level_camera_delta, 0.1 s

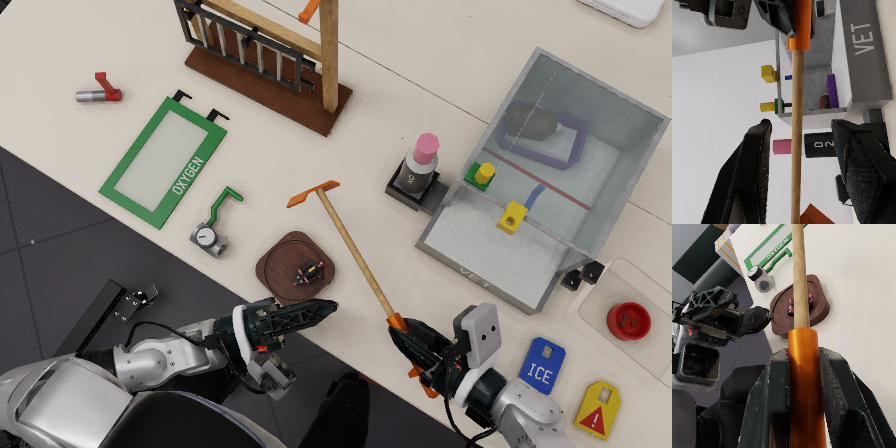R 78 746 53, -72 35 59, 67 56 49, 17. L -10 749 77, 96 -14 25, 9 98 20, 35. Camera 849, 0 97 24, 100 0 0

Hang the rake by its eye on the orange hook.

R500500500500500500483 L529497507500500500499
